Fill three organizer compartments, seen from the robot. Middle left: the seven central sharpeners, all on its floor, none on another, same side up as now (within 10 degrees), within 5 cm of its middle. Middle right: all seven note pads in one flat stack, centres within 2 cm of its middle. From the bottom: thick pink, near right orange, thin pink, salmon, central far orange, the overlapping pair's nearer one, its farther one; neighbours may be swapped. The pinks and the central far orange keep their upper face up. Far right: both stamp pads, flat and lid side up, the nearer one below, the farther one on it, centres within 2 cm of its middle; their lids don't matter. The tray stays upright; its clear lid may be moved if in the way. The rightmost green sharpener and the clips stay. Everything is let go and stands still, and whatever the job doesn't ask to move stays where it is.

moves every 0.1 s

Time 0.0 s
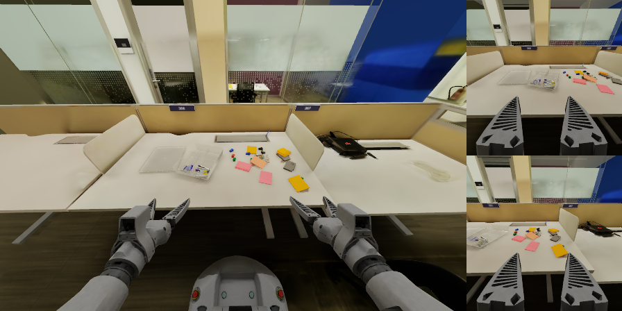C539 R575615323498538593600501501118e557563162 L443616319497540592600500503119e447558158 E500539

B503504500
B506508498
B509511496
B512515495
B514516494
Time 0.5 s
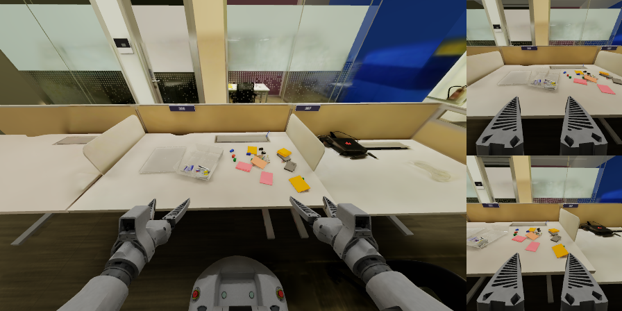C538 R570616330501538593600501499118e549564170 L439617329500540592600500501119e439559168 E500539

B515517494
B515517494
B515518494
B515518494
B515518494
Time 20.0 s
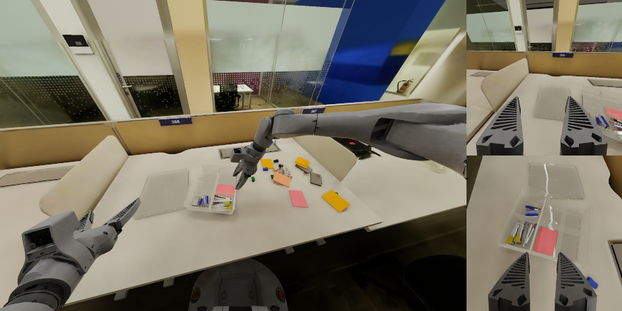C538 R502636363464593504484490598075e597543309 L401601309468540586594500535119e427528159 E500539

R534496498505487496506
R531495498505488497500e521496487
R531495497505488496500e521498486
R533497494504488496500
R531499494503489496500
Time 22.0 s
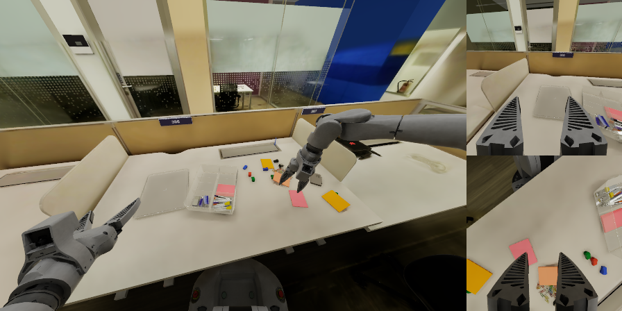C538 R570636353491599505411490544079e624535283 L401601309468540586594500535119e427528159 E500539

R533498497501488496500e504492493
R533494502503486496500
R531496499502488496500
R531498497501488496500
R533498496501487496500
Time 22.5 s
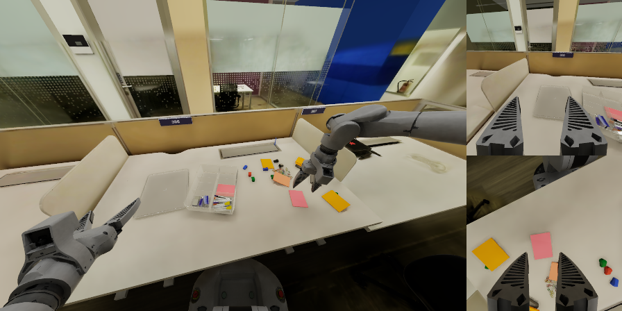C538 R587635352499600506403497522079e626534279 L401601309468540586594500535119e427528159 E500539

R531498496501488497500
R531498497500488497500
R533497498500487496500
R530497498500488496500
R529497497500488497500
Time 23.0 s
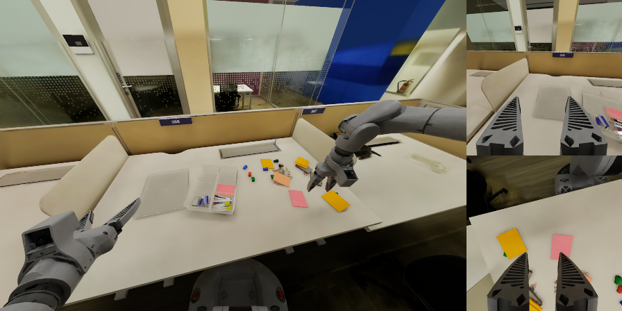C538 R605635350505600506400505500079e627534277 L401601309468540586594500535119e427528159 E500539

R532498496500487497500
R530500494499488497500
R529502492498488496500
R530503493498488496500
R527504492498489497500e503497493
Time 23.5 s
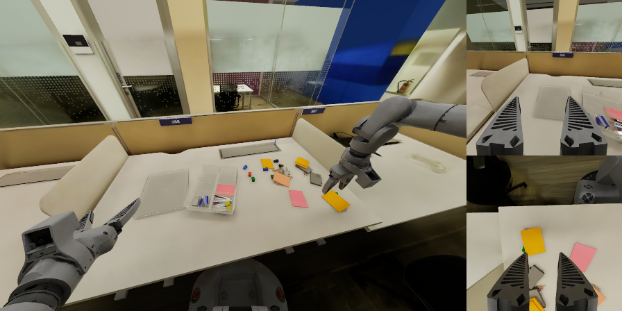C538 R622636348513599507403514478079e628534275 L401601309468540586594500535119e427528159 E500539

R512503493498493499500e502493495
R507499501500494500500
R511501504501493499500
R510505499500494499500
R507505497499495499500
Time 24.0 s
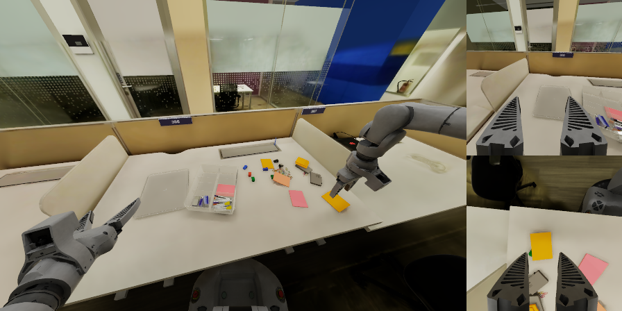C538 R630638347515599507407517467079e629533273 L401601309468540586594500535119e427528159 E500539

R503504498499497500500e501491498
R500505498499498500500e500490499
R499496511503497500500
R499500507502497500500
R499504501
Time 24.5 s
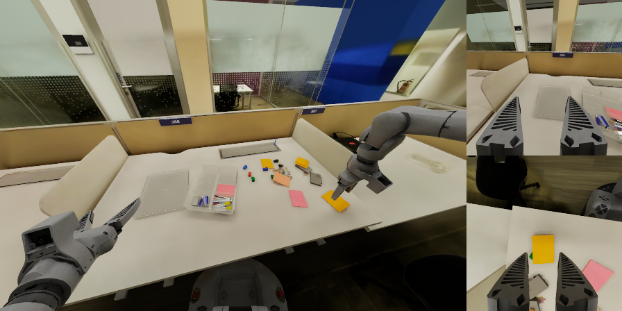C538 R632640346517598507409518463079e629531272 L401601309468540586594500535119e427528159 E500539

R499504501500498500500e499490502
R500505500499497500500e499488503
R498496511502497500500
R499497508
R498499502
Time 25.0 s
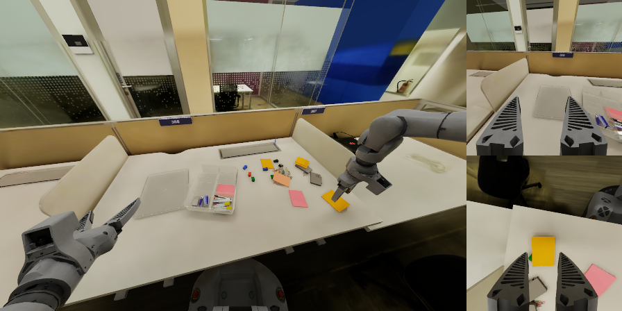C538 R633642346517598507410518460079e629529273 L401601309468540586594500535119e427528159 E500539

R499499502
R499499502
R498499502
R498499501
R498499501
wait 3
R501511501500500501500
R503519501
R507521498499501501500
R506518498
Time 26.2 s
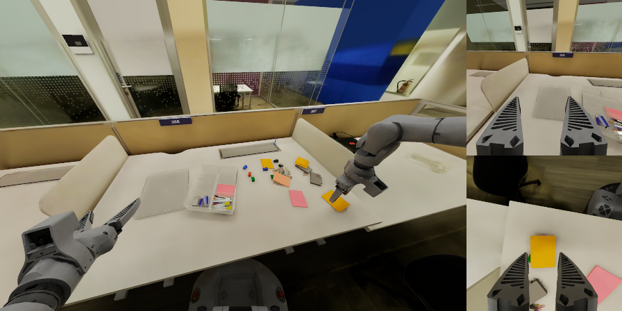C538 R633648347515599508410517460079e629530274 L401601309468540586594500535119e427528159 E500539

R505515498e498495507
R504513498e498493507
R503504508
R503504505
R502506499
